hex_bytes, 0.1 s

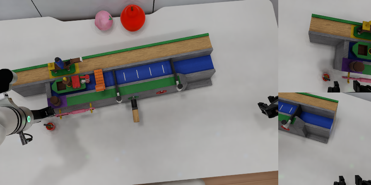R 346 760 168, -18 94 30, 85 0 52, 28. L -259 778 135, 2 98 21, 92 -10 37, 35. Camera 932, 0 97 25, 100 0 0

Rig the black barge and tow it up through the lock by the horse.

8008008008008008008E47CC7CD8517F28068EB6F6
